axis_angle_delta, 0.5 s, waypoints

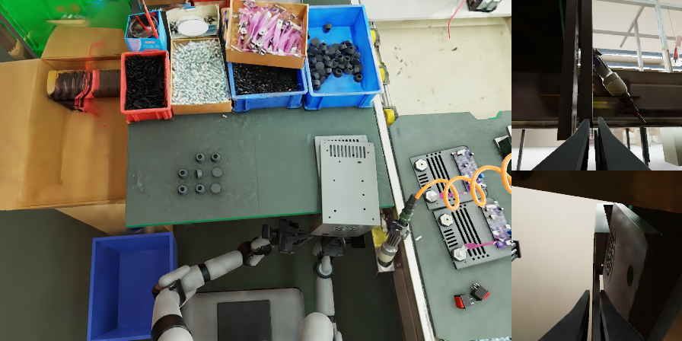R 377 -289 -165, 0 -1 100, 100 -9 0, 8. L 382 -196 -157, -9 -71 70, -99 11 -2, 7. Base. Camera 228 24 907, 32 -6 -94, -5 -100 5

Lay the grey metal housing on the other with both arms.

right position: -2.0 0.0 -4.4; rotation: 0.70 0.15 -0.70 0.3; gripper: 0.8
left position: -1.5 3.3 -3.5; rotation: 0.15 0.38 0.91 0.7; gripper: 0.6
